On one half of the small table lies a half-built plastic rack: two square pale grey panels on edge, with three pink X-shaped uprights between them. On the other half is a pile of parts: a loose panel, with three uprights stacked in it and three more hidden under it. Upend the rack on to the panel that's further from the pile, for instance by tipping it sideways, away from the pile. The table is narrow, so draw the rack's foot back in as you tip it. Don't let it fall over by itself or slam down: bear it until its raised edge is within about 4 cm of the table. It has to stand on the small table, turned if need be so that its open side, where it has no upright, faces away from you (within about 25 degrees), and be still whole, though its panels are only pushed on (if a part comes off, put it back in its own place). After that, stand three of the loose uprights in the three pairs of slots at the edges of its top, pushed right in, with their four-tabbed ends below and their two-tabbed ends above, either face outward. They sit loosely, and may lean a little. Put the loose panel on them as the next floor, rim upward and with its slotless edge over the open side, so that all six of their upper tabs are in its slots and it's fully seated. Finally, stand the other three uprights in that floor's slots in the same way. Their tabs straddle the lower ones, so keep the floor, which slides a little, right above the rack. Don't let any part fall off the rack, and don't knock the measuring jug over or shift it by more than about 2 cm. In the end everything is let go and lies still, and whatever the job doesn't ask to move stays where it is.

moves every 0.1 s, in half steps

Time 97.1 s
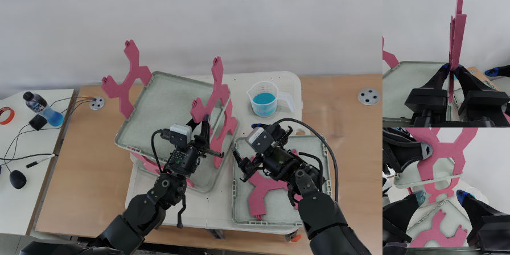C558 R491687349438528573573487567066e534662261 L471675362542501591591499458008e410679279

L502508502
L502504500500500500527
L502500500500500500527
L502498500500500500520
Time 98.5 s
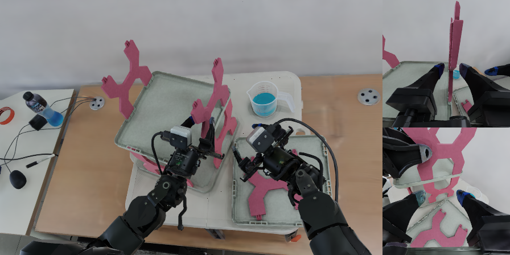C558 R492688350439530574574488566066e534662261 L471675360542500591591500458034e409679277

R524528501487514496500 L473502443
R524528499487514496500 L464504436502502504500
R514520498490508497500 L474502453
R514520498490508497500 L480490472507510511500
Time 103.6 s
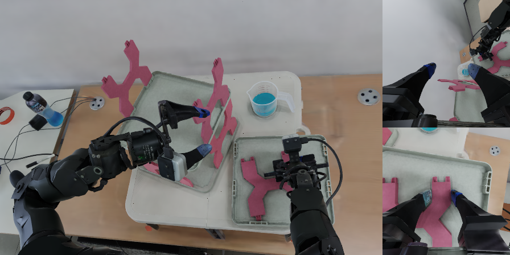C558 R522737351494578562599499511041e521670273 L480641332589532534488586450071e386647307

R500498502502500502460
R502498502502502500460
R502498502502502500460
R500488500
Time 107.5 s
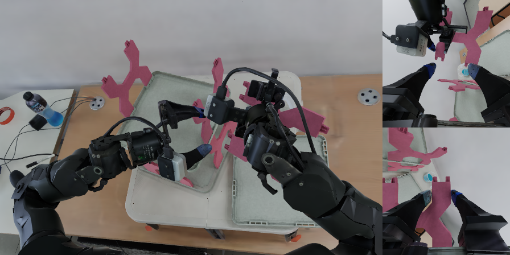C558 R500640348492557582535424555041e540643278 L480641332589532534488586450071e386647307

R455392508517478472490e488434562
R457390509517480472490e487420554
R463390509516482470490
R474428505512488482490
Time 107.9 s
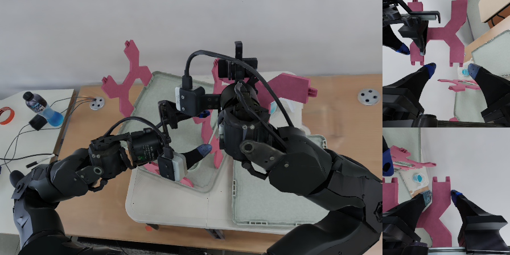C558 R493621349491550586512415551041e537632288 L480641332589532534488586450071e386647307

R488470503505496495490
hold
R496498502
R496498500
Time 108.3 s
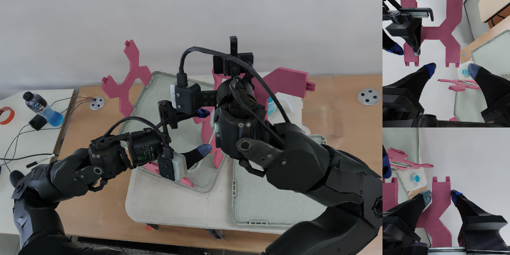C558 R492620349491550586511414551041e536630289 L480641332589532534488586450071e386647307

hold
hold
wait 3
L516506502
L531512506
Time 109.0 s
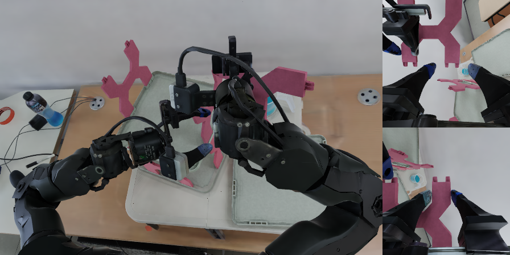C558 R492620349491550586511414551041e536630290 L482642332588533534488586450071e387647307

L530508500
L526504501498500498500e518488516
L527504503e516484518
L528506501
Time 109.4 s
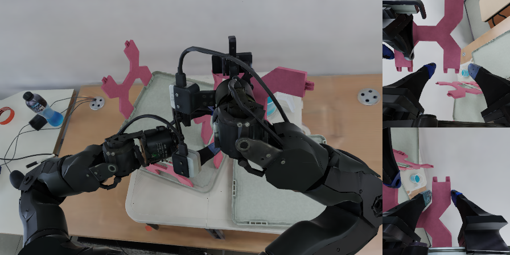C558 R492620349491550586511414551041e536630290 L486644333588533535488585449071e391646310

L522504497
L518500498
L518500500
L520500502
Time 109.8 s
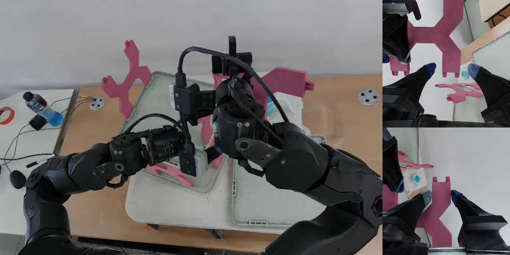C558 R492620349491550586511414551041e536630290 L489645334588533534488585449071e393646311

L520502502e514488512
L518500500e511488511
L512500497502502500460
L509498495500502500460
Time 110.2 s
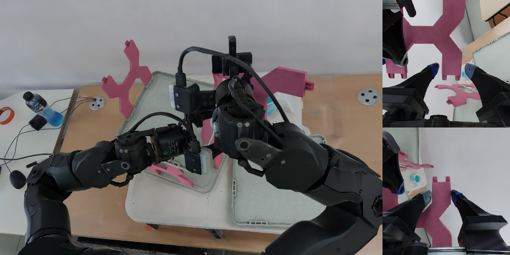C558 R492620349491550586511414551041e536630290 L490646335588533535488585449049e394645313

L507496495500502500460
L507496495500502498460
L507496493500502498460
L507496493500502498460
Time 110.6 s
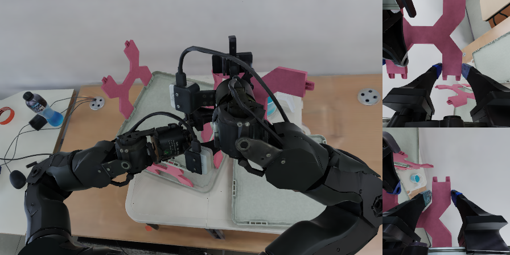C558 R492620349491550586511414551041e536629290 L491646335587533535488585449041e394645313

L507496493
L505498495
L503498496
L503498496
L502498498
L502496498
L502498498
L501500496
L502498498
L502498498
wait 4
R500500500500500500526
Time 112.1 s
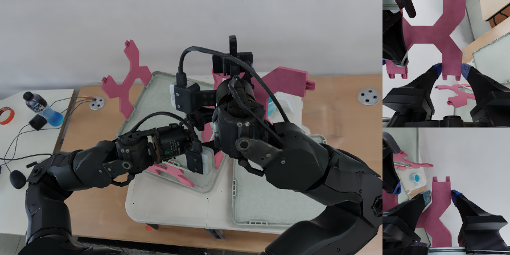C558 R492619349491550586510414551042e536629290 L491646335588533535488585449041e395645313

R500500500500500500526
R500500500500500500522
R504500500500500498505 L492506513502494504490
L492504513502496504490
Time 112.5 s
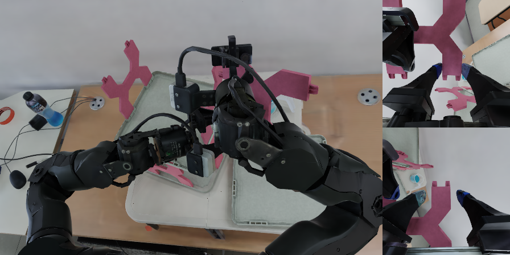C558 R492619349491550586510414551066e536629290 L492645333589532533488585449041e395645313

L493504509
L493504509
R501496494 L495502507
R502492486 L495502507
R507478463 L497502504
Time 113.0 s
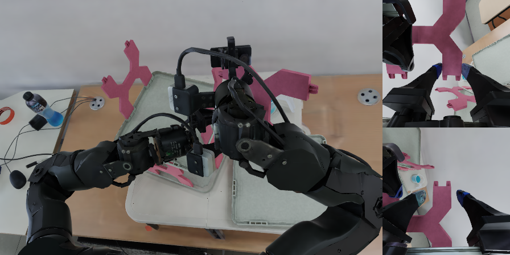C558 R491619347489551585510415552066e537628288 L492645334589532533488585449041e395645313

R509470442e532444450 L497502504
R511472458 L497500504
R501490472500500498500 L471516510493494489490
R487514473492496499500 L448530517485488480490
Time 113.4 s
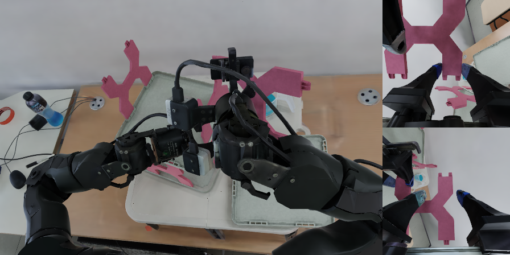C558 R491616339488552584509416553066e541621283 L489646335589529535493585447041e392646311

R489512479494496499500e509478479 L453534514486490486490
R488520485492496499500e507480479 L457528509488492481490
R482530486490494499500 L447528511487492473490
R482528488492494499500 L451534512486490484490
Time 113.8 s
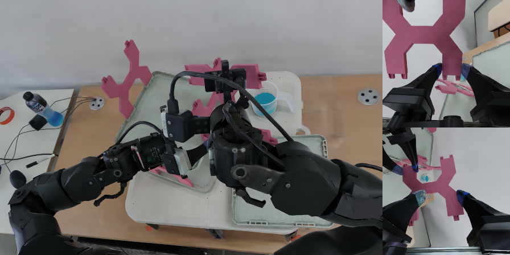C558 R488620336486557581507419558066e541618280 L480651337591519537507580441041e383650303

R480530488490492499500 L453532512486490484490
R474540487486490500500e501486494 L447528515487490475490
R480532488490494499500e503482490 L454534516488490485490
R482528488492494497500 L452536516486490486490
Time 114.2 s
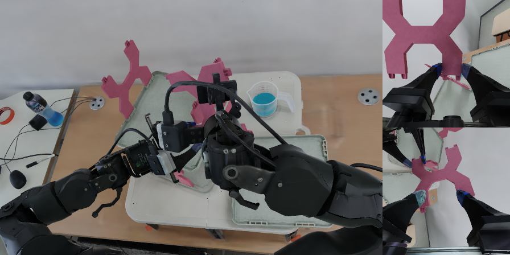C558 R484628333482564575503424565066e541617280 L470658340591510541521572434041e376651294

R478532487490492499500 L445530515485490476490
R480530488490494499500 L452534516486488484490
R478532487488492499500 L452534516486490484490
R472538485486490500500e495494509 L445530515485490476490
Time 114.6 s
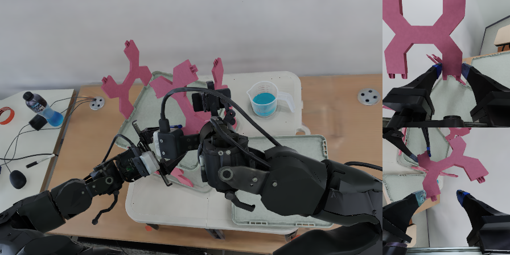C558 R480633331479569569500429571066e541617281 L461663342589500545536561430041e373651289

R476534489488492499500e495494507 L450534518488488485490
R478534487490492499500 L453534514488488483490
R472538483488490499500 L449530512487488473490
R465550480484488498500 L447538513486484471490
